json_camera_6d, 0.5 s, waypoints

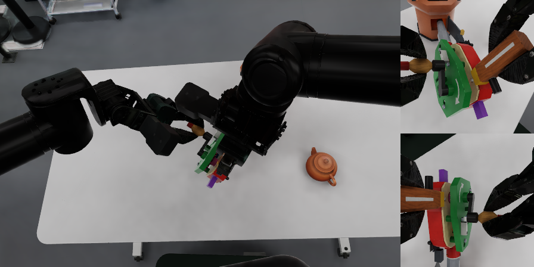R 70 58 676, -2 33 94, 53 -80 29, 32. L -8 -9 746, 62 20 75, -55 80 24, 23. Camera 854, -9 -42 -90
{"right": {"position": [0.070, 0.058, 0.676], "rotation": [-0.848, -0.504, 0.164, 0.530, -0.796, 0.293], "gripper": 0.032}, "left": {"position": [-0.008, -0.009, 0.746], "rotation": [0.554, 0.564, -0.612, -0.550, 0.800, 0.239], "gripper": 0.023}}

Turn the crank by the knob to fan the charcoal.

{"right": {"position": [0.070, 0.058, 0.676], "rotation": [-0.848, -0.503, 0.164, 0.529, -0.796, 0.294], "gripper": 0.000}, "left": {"position": [-0.025, 0.021, 0.709], "rotation": [0.552, 0.567, -0.612, -0.549, 0.799, 0.245], "gripper": 0.000}}
